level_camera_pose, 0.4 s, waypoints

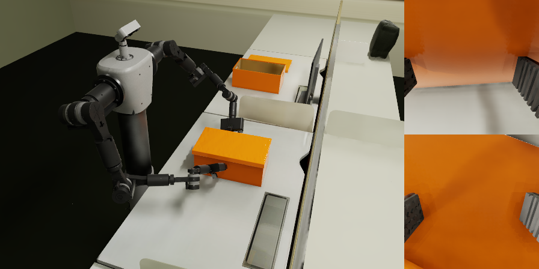R 94 1288 1549, 49 52 70, -86 42 29, 80. L 182 1285 1815, -8 64 -76, -92 25 30, 80. Camera 1380, 0 56 83, 100 0 0
R523822637549552570414542529080 L545821704492564424408525530080

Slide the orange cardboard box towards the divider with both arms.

R527821643548552571413542527080 L550821708493564423408526530080
